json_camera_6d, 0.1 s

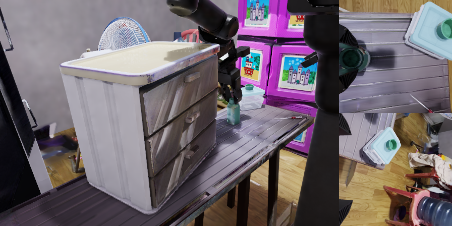R 573 -210 1015, -61 40 68, 57 -38 73, 94. L 263 -53 963, 32 78 53, 57 29 -77, 34. Camera 457, -7 -91 -40
{"right": {"position": [0.573, -0.210, 1.015], "rotation": [-0.556, -0.831, -0.003, 0.566, -0.380, 0.732], "gripper": 0.094}, "left": {"position": [0.263, -0.053, 0.963], "rotation": [0.754, -0.552, 0.357, 0.574, 0.287, -0.767], "gripper": 0.034}}

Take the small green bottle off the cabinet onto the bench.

{"right": {"position": [0.573, -0.210, 1.015], "rotation": [-0.556, -0.831, -0.003, 0.566, -0.380, 0.732], "gripper": 0.094}, "left": {"position": [0.262, -0.053, 0.966], "rotation": [0.754, -0.553, 0.355, 0.574, 0.294, -0.764], "gripper": 0.020}}
